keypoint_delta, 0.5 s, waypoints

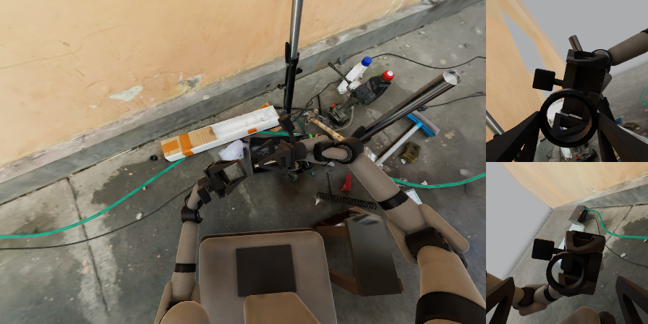R 67 533 170, -98 -2 -21, -14 80 58, 89. L 13 552 142, 84 -46 30, 50 41 -76, 50. Camera 946, 4 96 29, 100 -4 0

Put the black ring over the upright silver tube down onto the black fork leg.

R500500500499504502501497497 L500497502478482532520517467
